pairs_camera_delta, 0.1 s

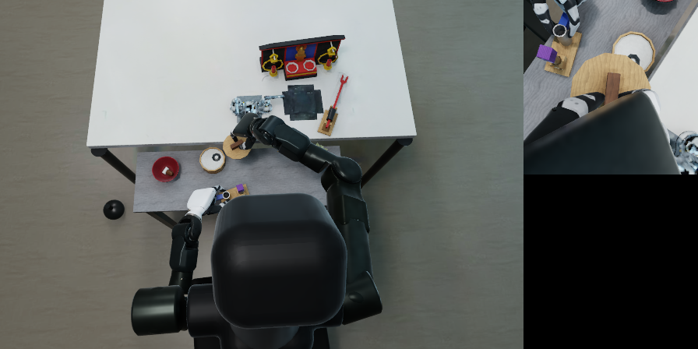R -79 -99 1179, -37 46 80, -58 -79 19, 13, tips -33 68 205, -24 99 199, -28 70 135, -50 80 129, -71 91 124. L -123 74 1254, 67 -16 73, -40 -90 17, 25, tips 12 60 214, 7 107 209, 19 64 148, 41 72 143, 64 83 142. Camera 1188, 0 -30 -95

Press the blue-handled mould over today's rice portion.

R: position x=+0 y=+0 z=+0 rotation rx=+0.0 ry=+0.1 rz=+0.0 grip=-13 | L: grip=-25
